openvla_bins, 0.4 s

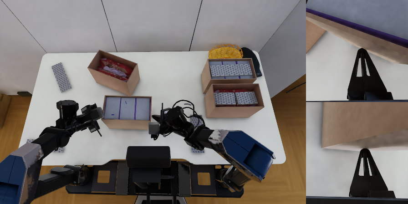R 6 65 828, -65 -22 72, 0 -96 -28, 0. L -216 53 830, 57 -22 79, 41 91 -4, 0. Camera 861, -2 -38 -92

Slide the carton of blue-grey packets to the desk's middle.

164 129 127 127 128 128 0 164 129 125 129 129 128 0
